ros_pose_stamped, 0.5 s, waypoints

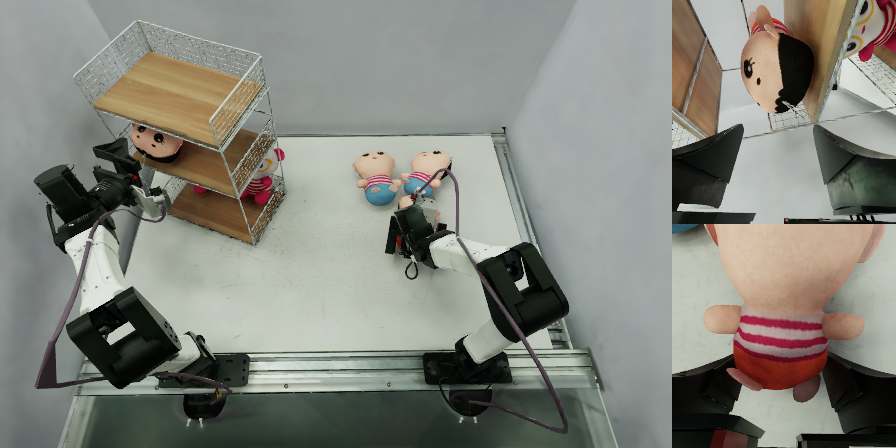R 317 -212 26, 60 -12 -79, -19 -98 0, 86. L 396 451 313, 91 -33 -24, -22 11 -97, 86. Camera -156 7 968, 51 -1 -86, -1 -100 0
right_pose: {position: {x: 0.3174, y: -0.2121, z: 0.0259}, orientation: {x: 0.942, y: -0.091, z: 0.322, w: 0.032}}
right_gripper: {position: 0.0861}
left_pose: {position: {x: 0.3958, y: 0.4512, z: 0.3131}, orientation: {x: -0.443, y: 0.651, z: -0.499, w: 0.361}}
left_gripper: {position: 0.0858}

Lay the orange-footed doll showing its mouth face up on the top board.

right_pose: {position: {x: 0.3187, y: -0.2153, z: 0.0270}, orientation: {x: 0.940, y: -0.095, z: 0.325, w: 0.039}}
right_gripper: {position: 0.0858}
left_pose: {position: {x: 0.3863, y: 0.4453, z: 0.3050}, orientation: {x: -0.442, y: 0.656, z: -0.504, w: 0.346}}
left_gripper: {position: 0.0862}
